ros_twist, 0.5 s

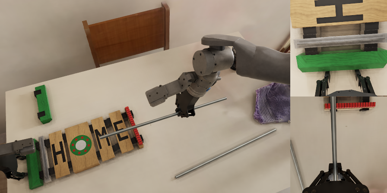R 405 -197 166, 6 17 -98, 100 -1 6, 8. L 456 353 18, 4 -25 -97, -100 -3 -3, 55. Camera 121 20 811, 50 -18 -85, -33 -94 0

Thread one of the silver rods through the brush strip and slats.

right_twist: {linear: {x: 0.004, y: -0.002, z: 0.002}, angular: {x: 0.00, y: 0.00, z: 0.00}}
right_gripper: {position: 0.000}
left_twist: {linear: {x: 0.000, y: 0.000, z: 0.000}, angular: {x: 0.00, y: 0.00, z: 0.00}}
left_gripper: {position: 0.056}
